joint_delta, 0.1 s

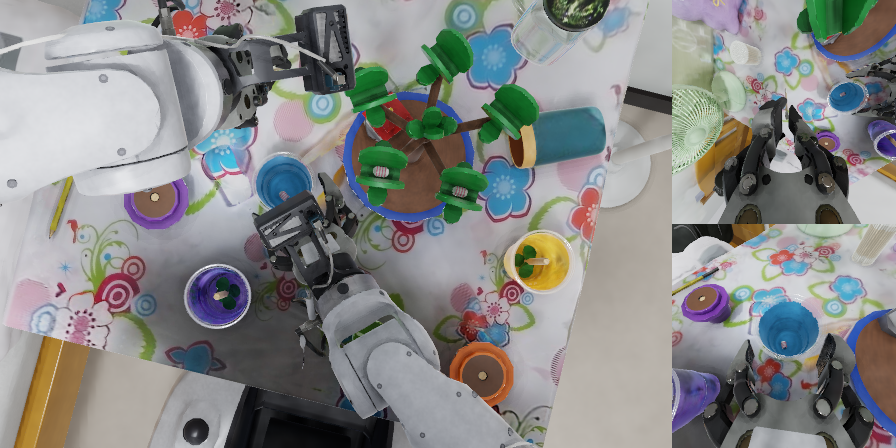R joints -74 -76 27 -88 -74 17 16, 351 128 48, 65 62 -44, 69 -72 -1, 91. L joints -12 -36 21 -113 26 -1 -49, 451 171 215, 43 -20 -88, -86 -38 -34, 3. Camera 281 65 849, 6 0 -100, 24 -97 2

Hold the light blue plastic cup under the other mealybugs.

R507487501520502497494501 L500500500500500500500497
